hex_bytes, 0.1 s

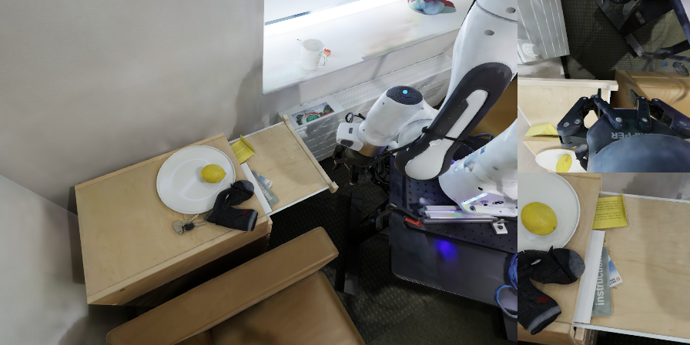R 283 703 387, -10 99 -4, 43 0 -90, 65. Camera 736, 1 87 49, 100 -1 0

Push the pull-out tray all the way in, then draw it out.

7FD800848800800800479
